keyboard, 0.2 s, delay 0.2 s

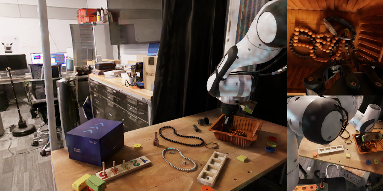R 406 435 866, 0 100 0, -58 0 -81, 14. Camera 466, -1 25 97, 100 3 0

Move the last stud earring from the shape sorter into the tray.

> a3 r28 s4
